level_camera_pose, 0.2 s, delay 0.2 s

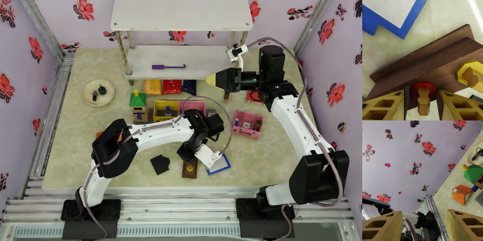R 88 605 479, -99 10 9, 14 82 56, 40. L 42 890 353, 0 100 1, -58 1 -82, 28. Camera 952, 0 87 49, 100 0 0
R522651370401510509514582556040 L510723338500600501442501418028

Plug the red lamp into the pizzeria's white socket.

L510722338500600501442500418027
